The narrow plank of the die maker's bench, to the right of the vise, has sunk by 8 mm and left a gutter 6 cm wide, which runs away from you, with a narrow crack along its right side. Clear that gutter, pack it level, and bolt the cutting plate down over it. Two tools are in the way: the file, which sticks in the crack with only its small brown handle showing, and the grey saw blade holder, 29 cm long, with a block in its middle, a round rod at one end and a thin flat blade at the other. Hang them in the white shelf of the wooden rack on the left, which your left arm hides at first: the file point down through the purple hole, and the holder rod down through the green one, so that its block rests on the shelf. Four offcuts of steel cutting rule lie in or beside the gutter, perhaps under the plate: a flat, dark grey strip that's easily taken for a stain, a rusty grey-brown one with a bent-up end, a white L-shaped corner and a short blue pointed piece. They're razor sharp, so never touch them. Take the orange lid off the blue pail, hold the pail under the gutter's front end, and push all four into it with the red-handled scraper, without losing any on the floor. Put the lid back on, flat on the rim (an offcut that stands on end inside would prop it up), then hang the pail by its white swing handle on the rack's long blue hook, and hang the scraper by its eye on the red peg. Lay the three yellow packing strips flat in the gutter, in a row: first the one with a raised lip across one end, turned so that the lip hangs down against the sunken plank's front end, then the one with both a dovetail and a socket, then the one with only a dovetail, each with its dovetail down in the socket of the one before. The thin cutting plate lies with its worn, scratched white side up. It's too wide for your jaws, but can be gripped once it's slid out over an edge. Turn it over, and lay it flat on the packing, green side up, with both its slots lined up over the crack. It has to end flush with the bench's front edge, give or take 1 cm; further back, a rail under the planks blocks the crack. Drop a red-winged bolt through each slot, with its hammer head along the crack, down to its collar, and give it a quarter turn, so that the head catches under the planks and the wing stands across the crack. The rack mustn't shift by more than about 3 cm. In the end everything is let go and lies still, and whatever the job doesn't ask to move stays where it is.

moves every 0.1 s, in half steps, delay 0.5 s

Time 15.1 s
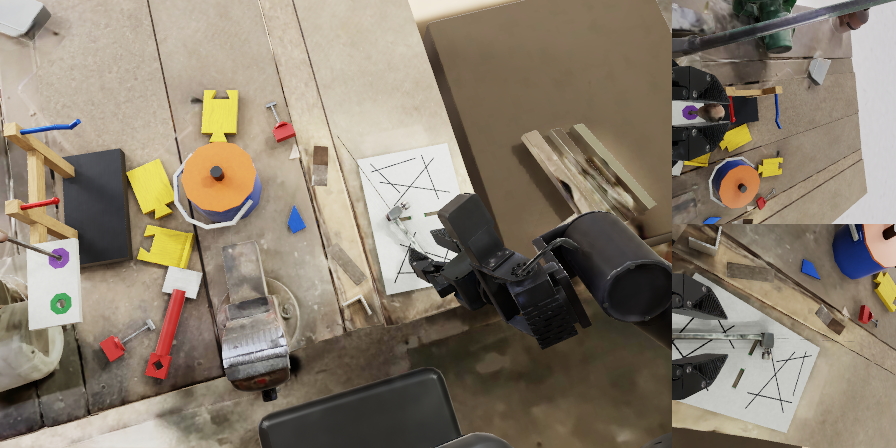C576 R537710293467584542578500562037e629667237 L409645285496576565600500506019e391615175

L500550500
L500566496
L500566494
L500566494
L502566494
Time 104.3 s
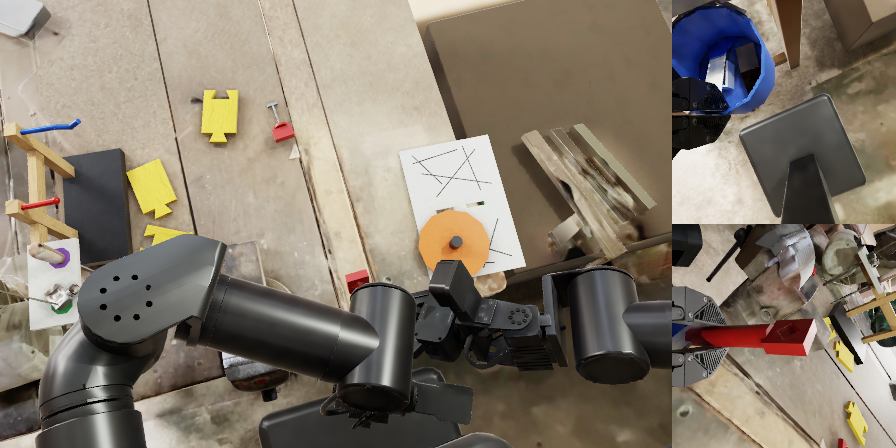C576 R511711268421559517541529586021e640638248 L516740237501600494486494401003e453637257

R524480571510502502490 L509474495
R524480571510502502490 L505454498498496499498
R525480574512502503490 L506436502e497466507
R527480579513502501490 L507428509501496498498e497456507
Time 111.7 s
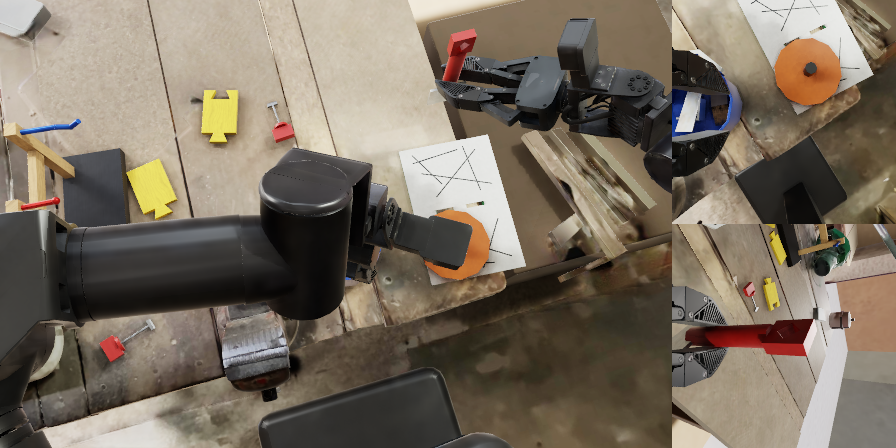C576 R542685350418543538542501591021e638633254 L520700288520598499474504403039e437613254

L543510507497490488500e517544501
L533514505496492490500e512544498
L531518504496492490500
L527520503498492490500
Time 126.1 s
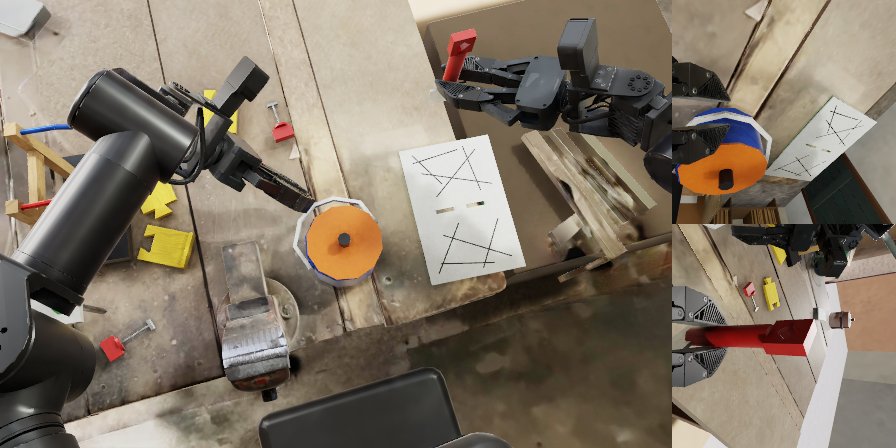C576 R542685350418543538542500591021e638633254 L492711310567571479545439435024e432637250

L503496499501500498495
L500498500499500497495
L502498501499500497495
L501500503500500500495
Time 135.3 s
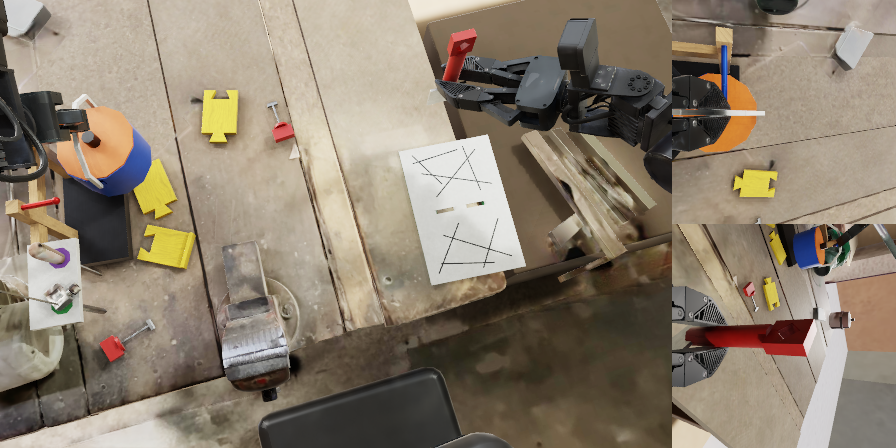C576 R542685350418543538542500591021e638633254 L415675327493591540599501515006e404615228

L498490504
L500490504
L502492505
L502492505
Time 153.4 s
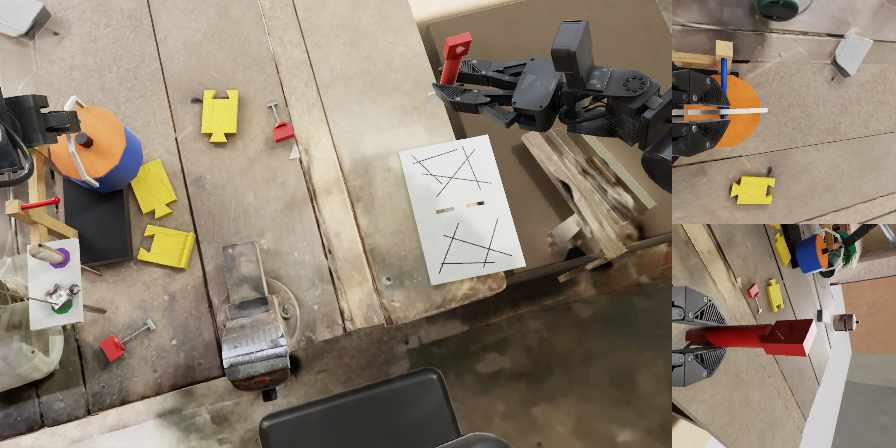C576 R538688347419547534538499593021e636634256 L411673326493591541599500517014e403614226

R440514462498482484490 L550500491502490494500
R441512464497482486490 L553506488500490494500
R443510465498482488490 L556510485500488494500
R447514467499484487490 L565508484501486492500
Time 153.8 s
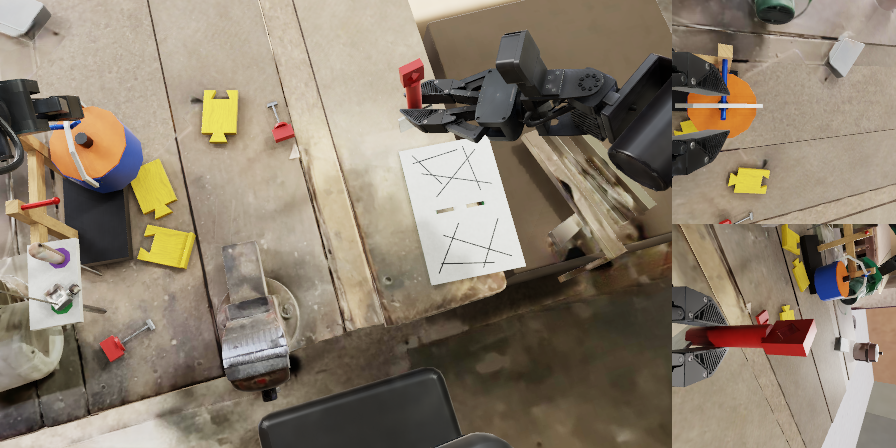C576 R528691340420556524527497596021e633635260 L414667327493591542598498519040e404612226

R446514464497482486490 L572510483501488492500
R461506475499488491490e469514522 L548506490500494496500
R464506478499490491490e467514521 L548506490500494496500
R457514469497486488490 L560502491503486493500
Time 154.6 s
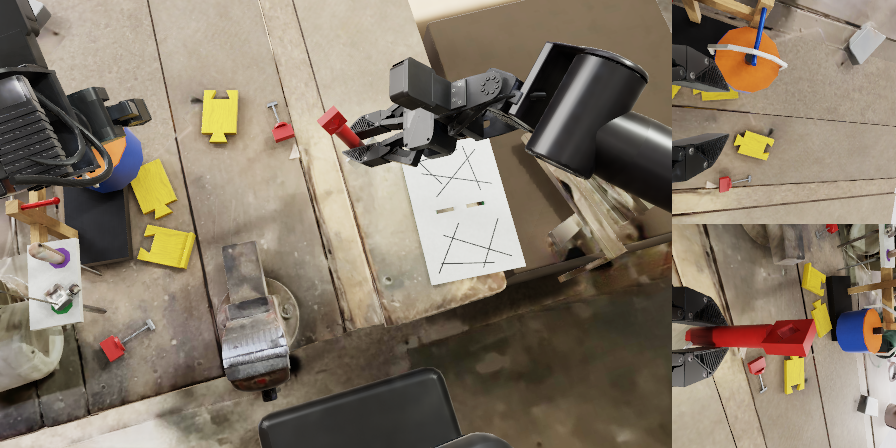C576 R508697327430571505504497600020e619638273 L435666323494590544593489535045e401616223

L580504486501488492500e512494518
L555506488500494494500e508484512
L550502491502494496500
L560500491502488494500
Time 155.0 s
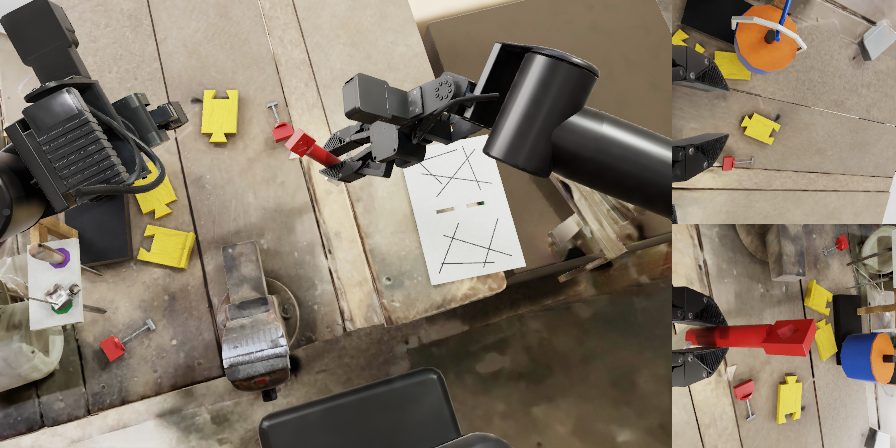C576 R500699322435576498495498600020e611639277 L447666322494589545588483544045e402618224

L579504488503488493500
L554506490502494496500
L555506488502494496500e520484524
L563504490503488493500e528478531
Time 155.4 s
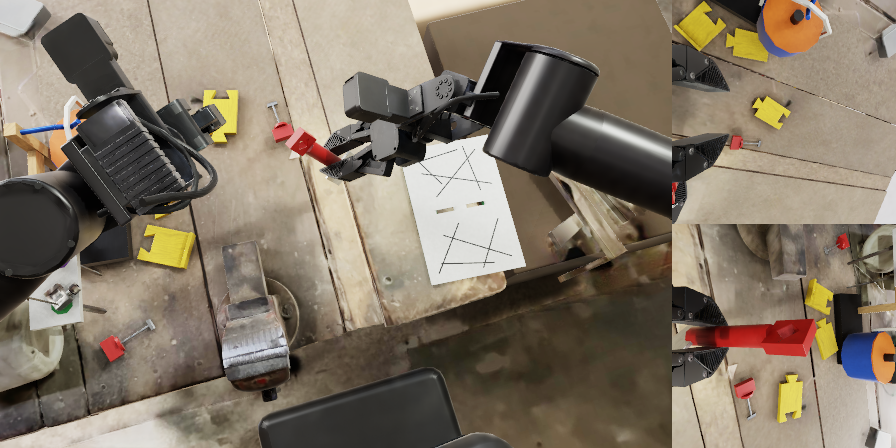C576 R500699322435576498495498600020e611639277 L459666320495588546582477552045e404618228

L573502487502490494500
L551502491502494496500
L543504492502496496500
L538506492502494496500e526472522
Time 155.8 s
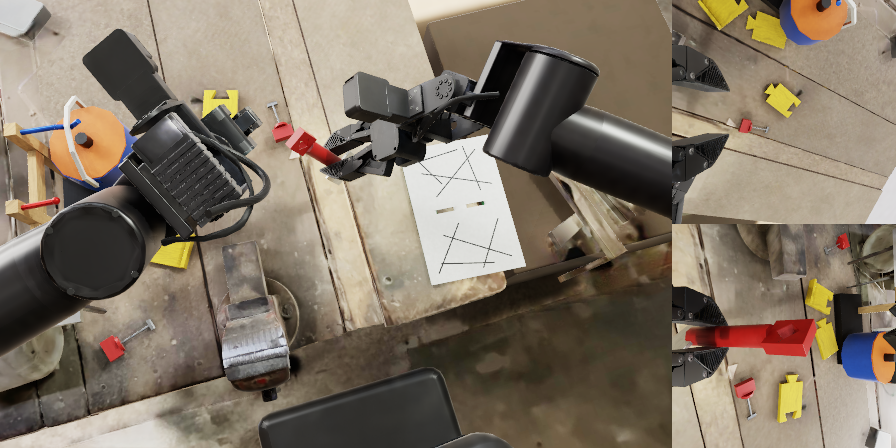C576 R500699322435576498495498600020e611639277 L471667318495588548576472559045e409618233

L541506491499494497500e527464522
L528498495502496501500
L523498497503498499500
L519504495
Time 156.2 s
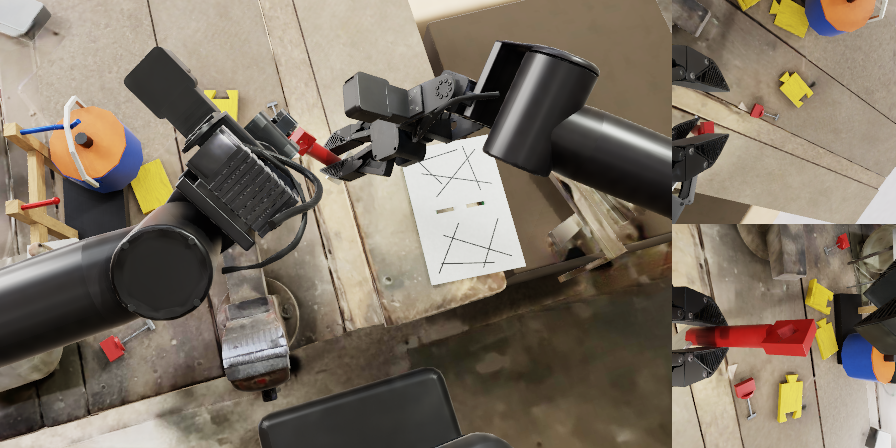C576 R500699322435576498495498600020e611639277 L482666317496587549571468563045e414615239

L517504496500498500500e518478510
L517506496500496500500e518474510
L513498499
L516500498501498498500
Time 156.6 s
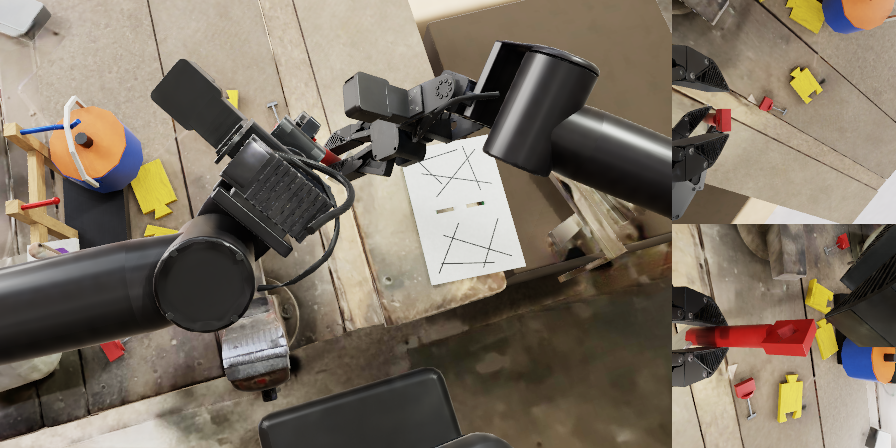C576 R500699322435576498495498600020e611639277 L488666316496587550567466565045e419611243

L510502498
L505504498
hold
Le503492499
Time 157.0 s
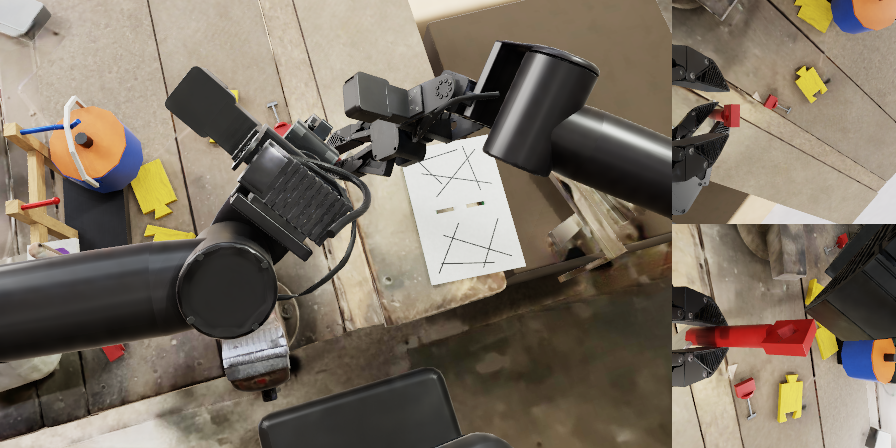C576 R500699322435576498495498600020e611639277 L492667315495587550566465567045e421609244

Le503490499
hold
hold
L499504497
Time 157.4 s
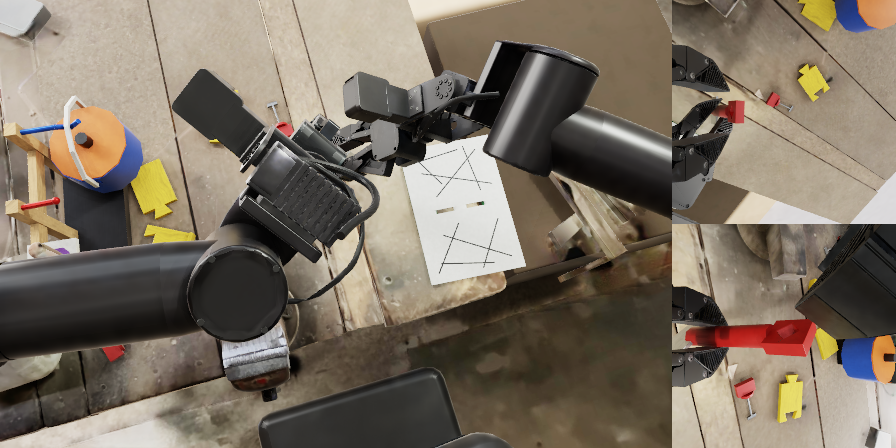C576 R500699322435576498495498600020e611639277 L492667315496586550565464568045e423608245

L499504497
hold
hold
hold
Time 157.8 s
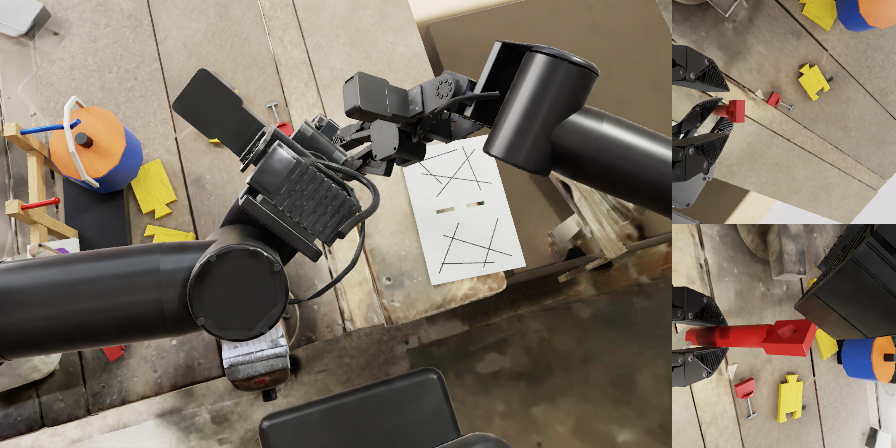C576 R500699322435576498495498600020e611639277 L493667315496587550564464568045e423608245

L497518512
L498534521
L497538518
L498532514
L499526513
L500522511
L499518508
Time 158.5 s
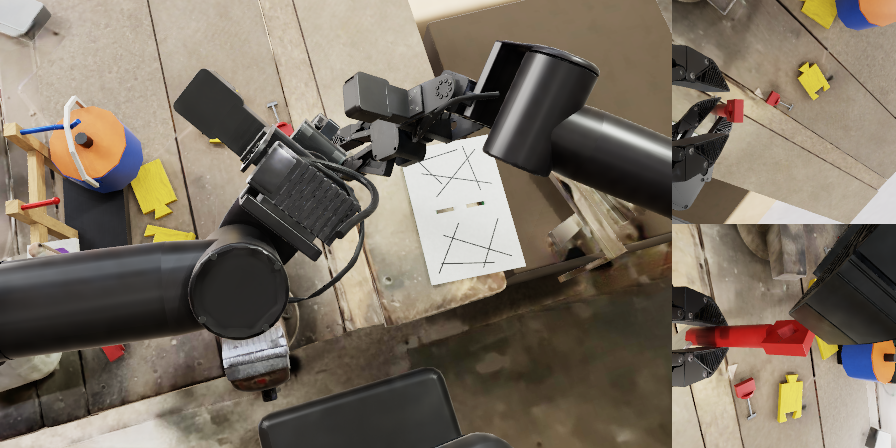C576 R500699322435576498495498600020e611639277 L492670317496586550565464567045e423609245

L499516508
L500516506
L501516507
L501516507
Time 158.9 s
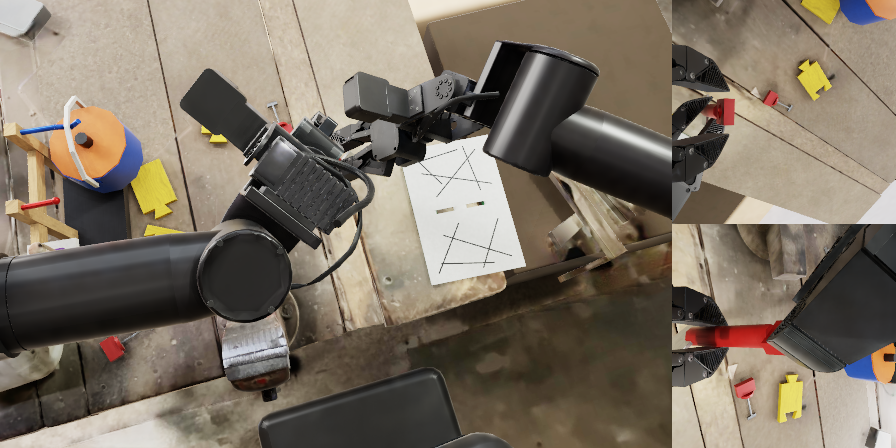C576 R500699322435576498495498600020e611639277 L492675320496586550565464567045e424611246

L500510504499500502460
L499506502499500502460
L500502500500500500464
L500500500500500500471
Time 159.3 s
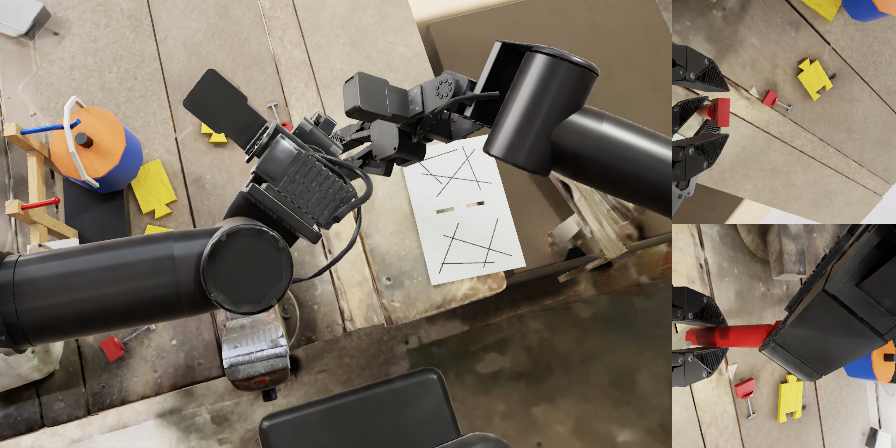C576 R500699322435576498495498600020e611639277 L492677321496586550565464567045e424613247

L500500500500500500471
L500500500500500500471
hold
hold
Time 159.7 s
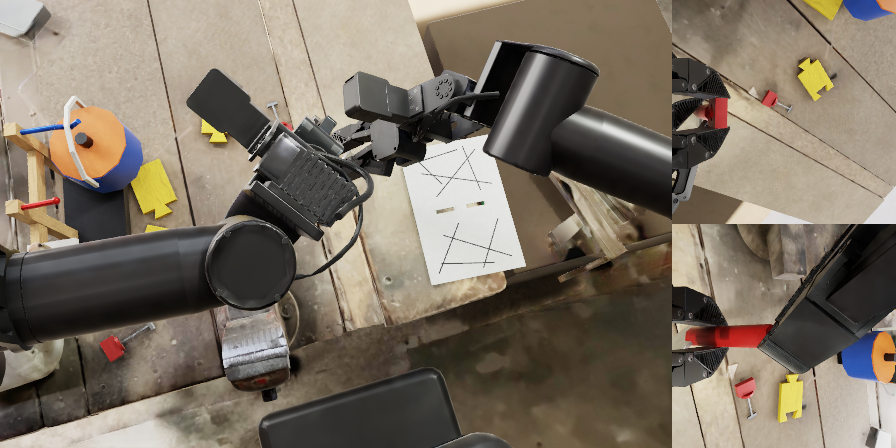C576 R500699322435576498495498600020e611639277 L492679322495587550565465568030e425613247

hold
hold
R500500500500500500526
R500500500500500500526
R500500500500500500522
R500502500500500500509
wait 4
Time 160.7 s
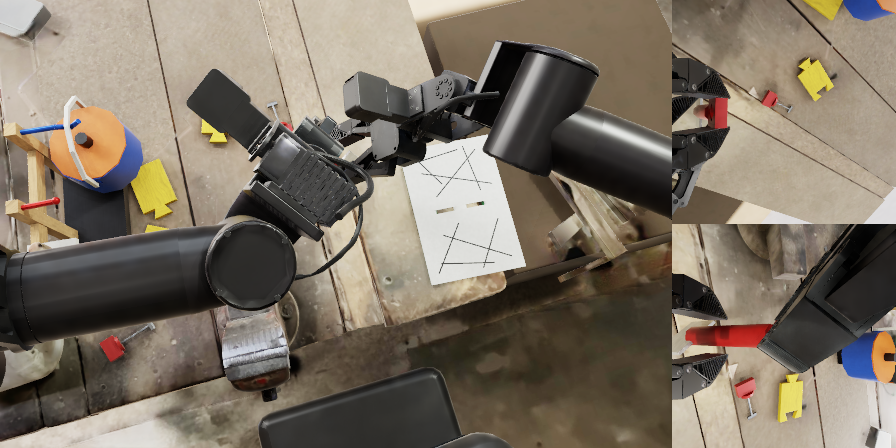C576 R500699322435576498495498600043e611639277 L492679322495587550565465568030e425613247

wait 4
R515482500 L471500492498490506490
R530464500 L442500484493480510490
R533456505 L437498484495480511490
R524466504502502501531 L436496486495480511490
R519476501502502501531 L432498482495478513490
R515482500500502500523 L437496484495480511490
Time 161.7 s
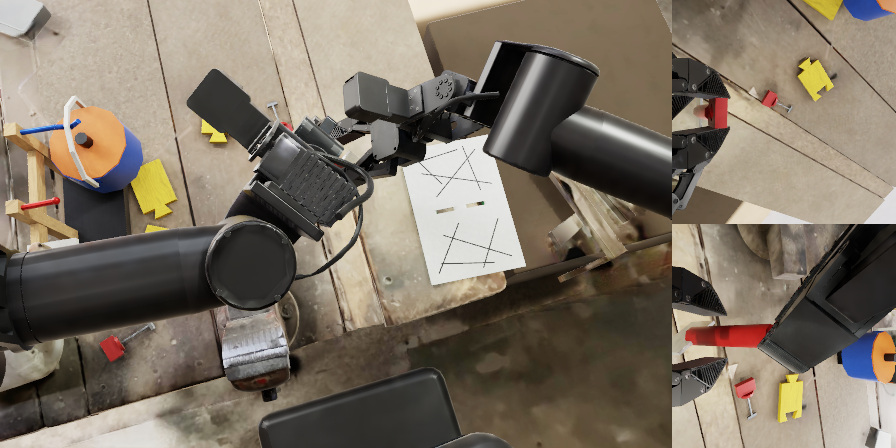C576 R501699321436576497494499600044e612638277 L490679321493587549563466570030e425613247

R509488499500502500508 L437496484495480511490
R504494500 L432496482495478511490e500464494
R504496500500504500500 L437498484495480511490e505462493
R513502495499514497500 L436492486495480513490
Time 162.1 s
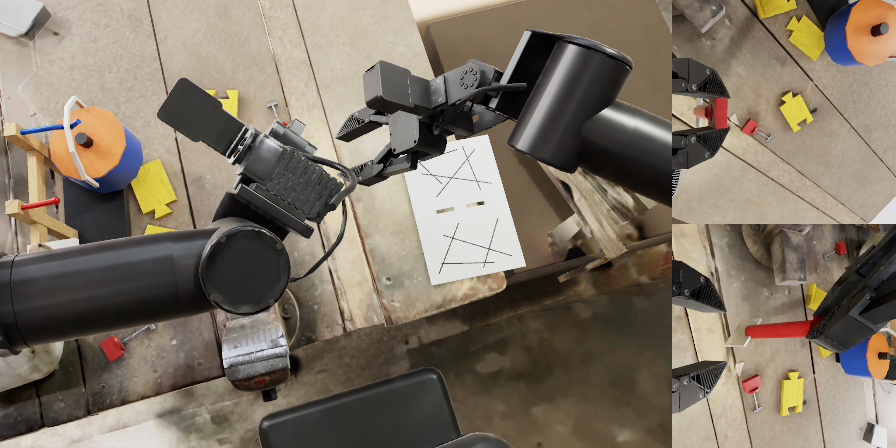C576 R506693322435576498495498600067e616636276 L476679317478588542553475581030e424610246

R520508489499522497500 L431494484495478513490
R521508487499520497500 L437496484495480511490
R521510487497520497500 L435496483495478511490
R523510488497524497500 L429496483495476513490e508472497
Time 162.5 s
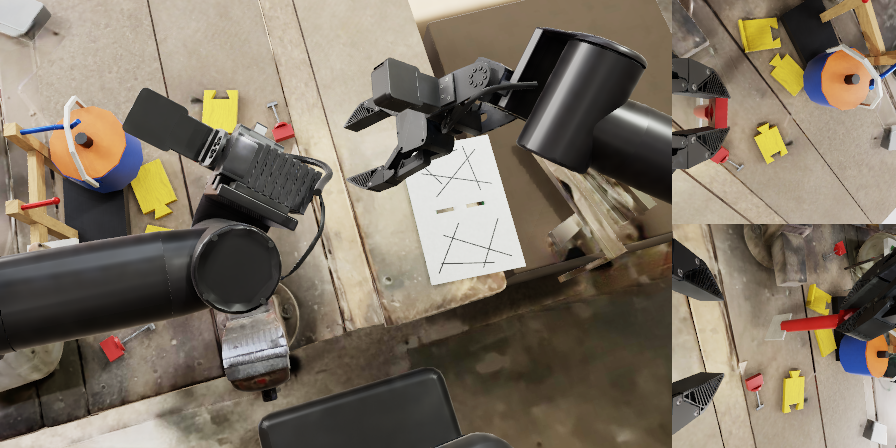C576 R508691322435576499497499600075e618635274 L463679314466587535542481589030e423605245

R521510487499520497500 L435498485495480513490e510470498
R512504492501510498500 L436492486495480513490
R504500495 L431492484495476513490
L435496483495478511490
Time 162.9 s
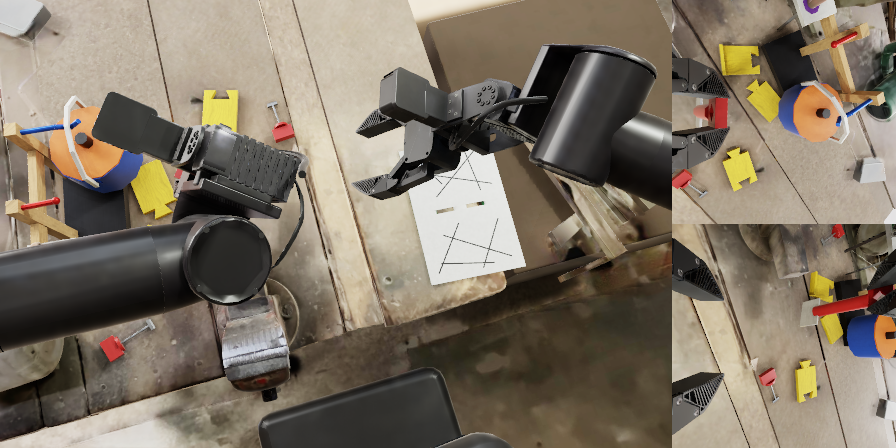C576 R512693320438578508513500599075e621636272 L450678310455586525530489595030e424601244

L439494485495480511490
L443496485495482511490
L451496488498484510490
L461496490497488507490
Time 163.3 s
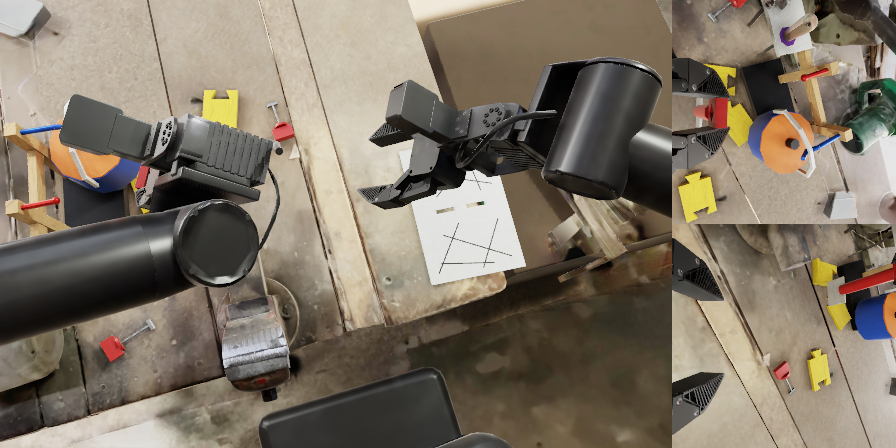C576 R514695318440579514522500598075e623636270 L439678306446583514517494598030e425597243

L474496494498492506490
L477498497
L478500495
L478500495499498502490
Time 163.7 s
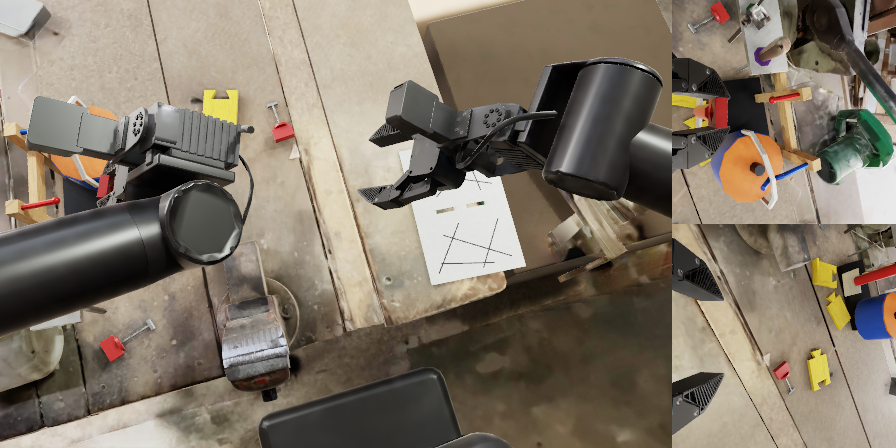C576 R514695318440579514522500597075e623636270 L426678303438578502502499600030e426595243

L482500497
L484500497
L482500497500498500490
L482500497
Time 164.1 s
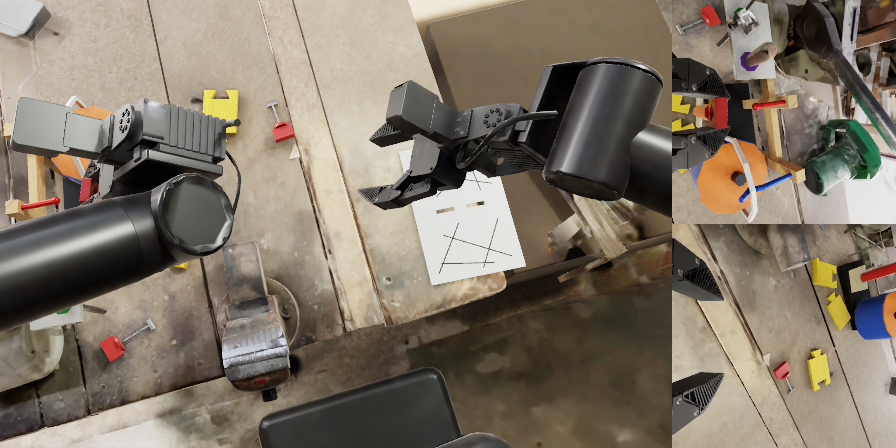C576 R514694318440579514522500597075e623636270 L421677302436577499498500600030e426594243

L487500499
L492500499
hold
hold
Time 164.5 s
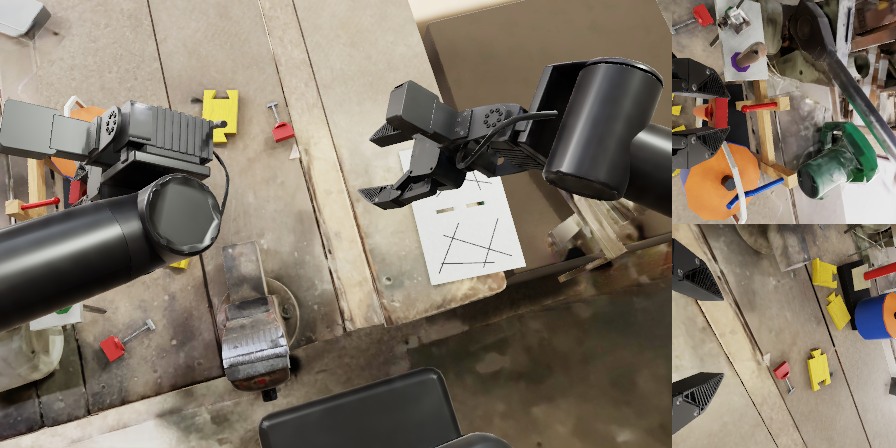C576 R514694318440579514522500597075e623636270 L418678301436577499498500600030e424594242

hold
hold
hold
hold
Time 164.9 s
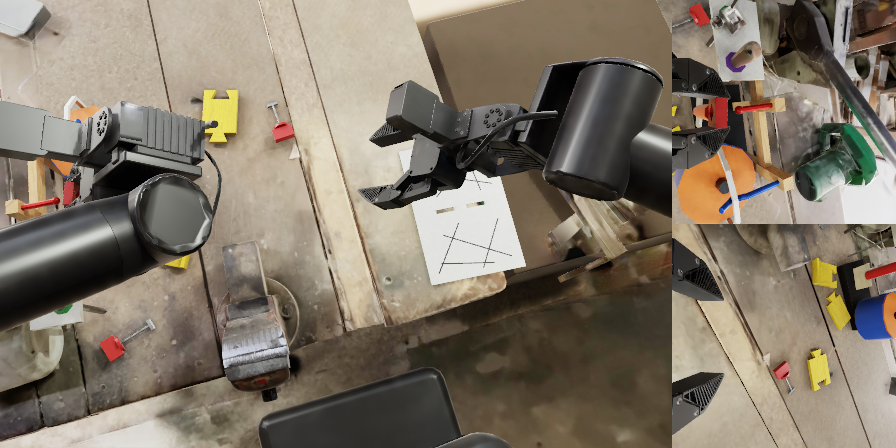C576 R514694318440579514522500597075e623636270 L417678301436577498497500600030e423594241

hold
L494500500500498500490
L489500500
L487500499
L487500499500496500490
L486498498
L488500497
L486500496
L486500498
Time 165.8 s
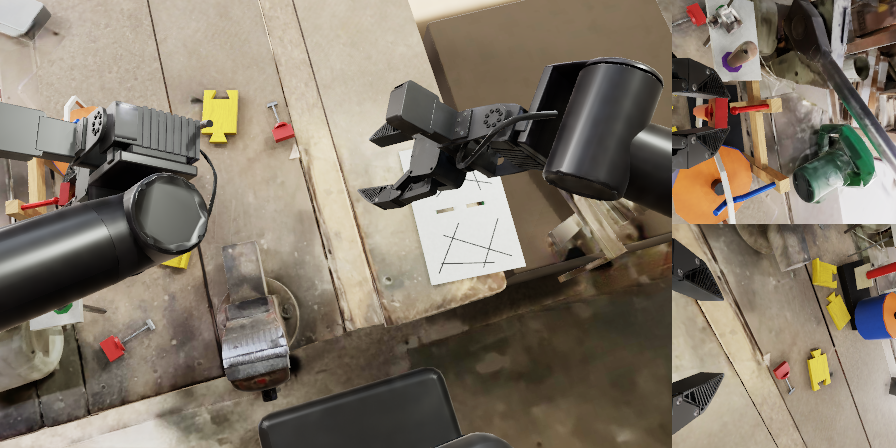C576 R514694318440579514522500597075e623636270 L415678301436577498497500600030e423594241

L486500498
L487498499
L487500499
L487500499e488510493
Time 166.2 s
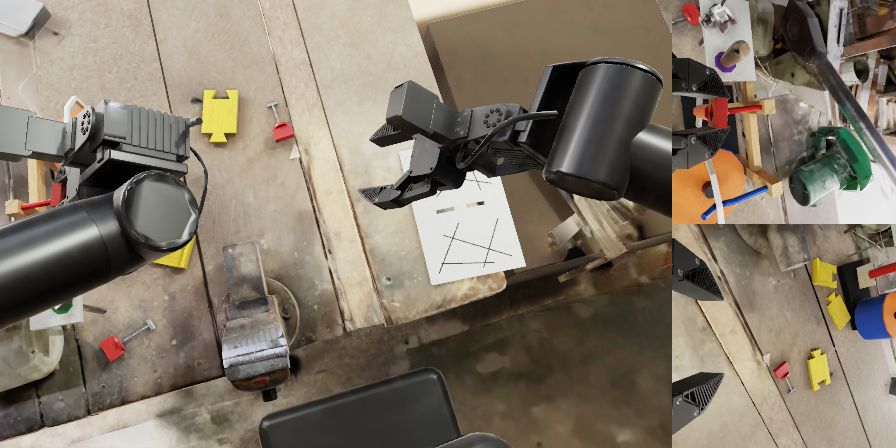C576 R514694318440579514522500597075e623636270 L413678300436577497495501600030e421594240

L486500498e488510493
L488510497
L492510499
L490508498
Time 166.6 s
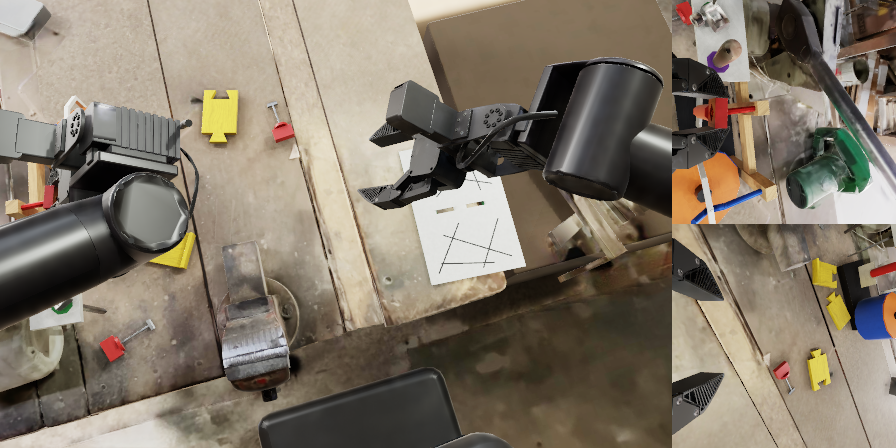C576 R514694318440579514522500597075e623636270 L410678300436577497495500600030e420594239

L486506496
L488506497
L493504497
hold
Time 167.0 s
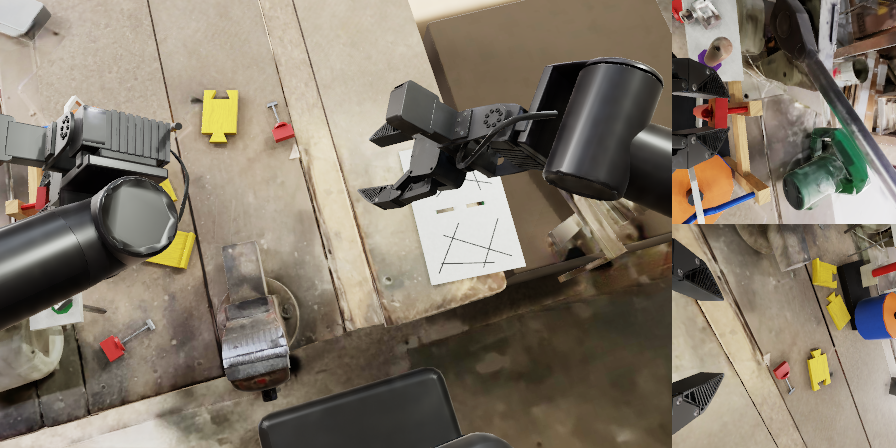C576 R514694318440579514522500597075e623636270 L407679299436577497495500600030e418595237

hold
hold
L500502500500500500516
L500500500500500500516
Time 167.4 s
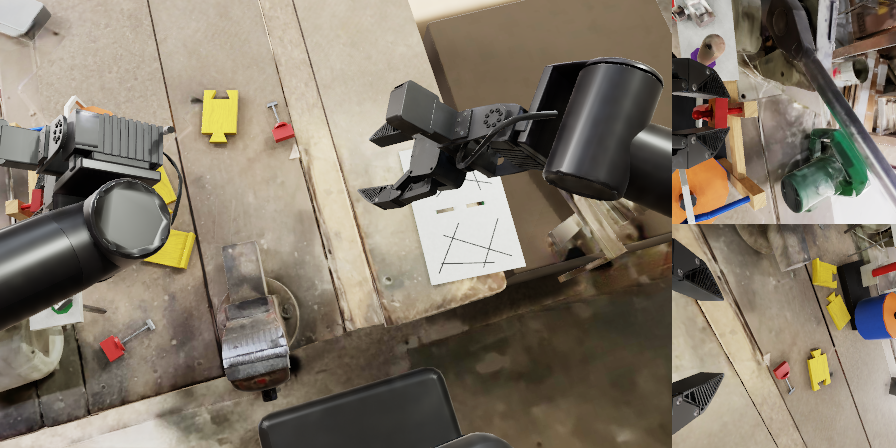C576 R514694318440579514522500597075e623636270 L405680299436577497495500600030e417596237

L500500500500500500514
L501500498500500500507
L501502498
hold
hold
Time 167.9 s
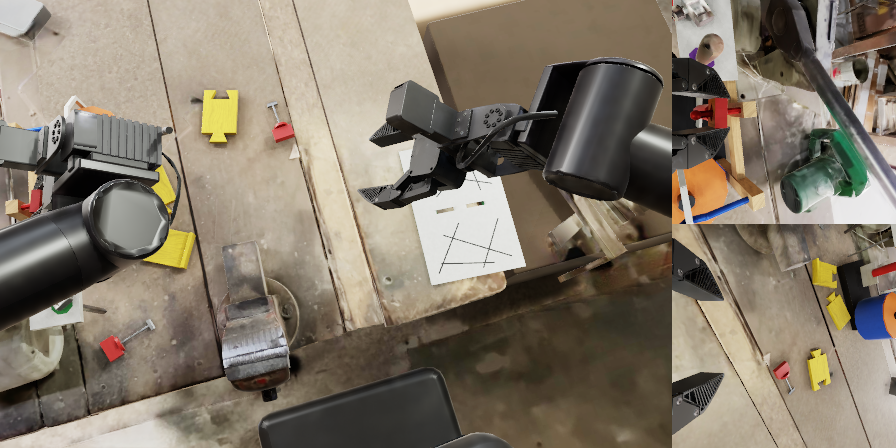C576 R514694318440579514522500597075e623636270 L405680299436577497495500600038e417596236

hold
hold
hold
hold
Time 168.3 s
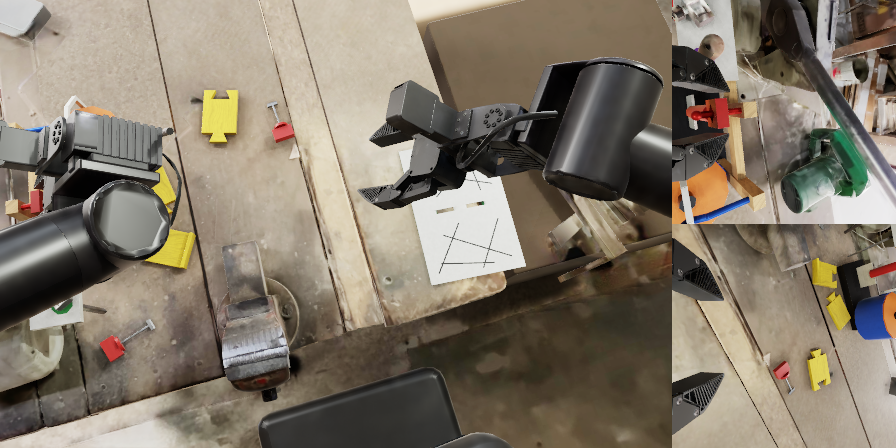C576 R514694318440579514522500597075e623636270 L405680299436577497495500600044e417596236

hold
hold
hold
hold
